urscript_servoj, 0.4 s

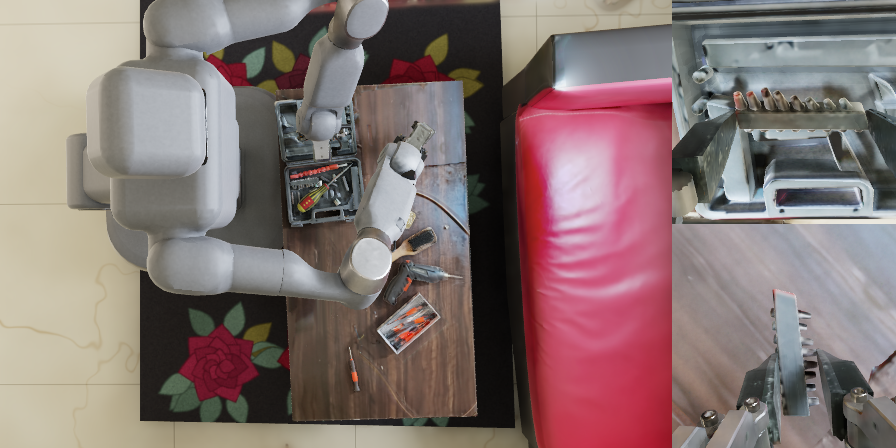R joints 13 82 -97 68 100 -28 11, 482 69 66, 17 25 -95, 83 -56 0, 25. L joints -22 -78 118 -105 -87 31 -20, 239 93 63, -1 0 -100, -100 -8 1, 74. Camera 327 -140 1992, -3 0 -100, 100 -1 -3
servoj([0.2277, 1.4236, -1.6939, 1.1942, 1.7425, -0.4897, 0.1841]) # right
rq_move(182) # right
servoj([-0.3804, -1.3669, 2.0648, -1.8359, -1.5162, 0.5456, -0.3494]) # left
rq_move(40) # left

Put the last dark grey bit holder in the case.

rq_move(255) # right
servoj([-0.3826, -1.3671, 2.0637, -1.8380, -1.5170, 0.5476, -0.3568]) # left
rq_move(159) # left
